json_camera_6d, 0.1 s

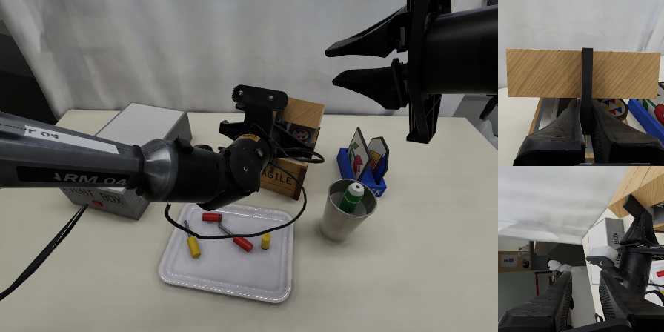R 101 -107 250, -62 -25 74, 37 74 56, 25. L 52 -78 466, 35 -43 83, 93 28 -25, 8. Camera 492, 1 -68 -73
{"right": {"position": [0.101, -0.107, 0.250], "rotation": [0.689, -0.624, 0.369, 0.373, 0.742, 0.558], "gripper": 0.025}, "left": {"position": [0.052, -0.078, 0.466], "rotation": [0.129, -0.857, -0.498, 0.927, 0.283, -0.247], "gripper": 0.008}}

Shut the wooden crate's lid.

{"right": {"position": [0.101, -0.107, 0.250], "rotation": [0.689, -0.622, 0.371, 0.371, 0.743, 0.556], "gripper": 0.026}, "left": {"position": [0.048, -0.040, 0.487], "rotation": [0.154, -0.882, -0.446, 0.927, 0.285, -0.245], "gripper": 0.003}}
